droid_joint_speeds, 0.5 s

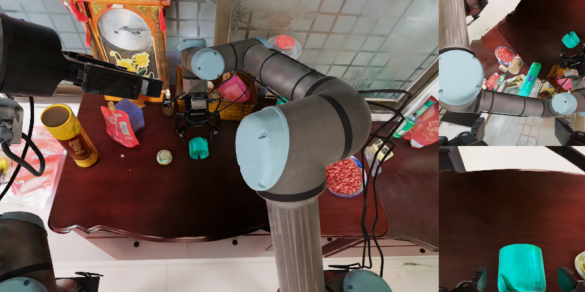R joints 110 -49 73 -79 -82 12, 475 5 159, -58 -6 -81, -10 99 0, 88. L joints 25 -133 110 -122 -89 -31, 272 90 658, 36 -72 -59, 64 65 -40, 87. Camera -10 14 959, 51 -8 -86, -3 -100 8

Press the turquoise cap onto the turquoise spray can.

[0.01, -0.01, 0.09, -0.08, 0.00, 0.01, 0.00, 0.00, 0.00, 0.00, 0.00, 0.00, 0.00, 0.00]
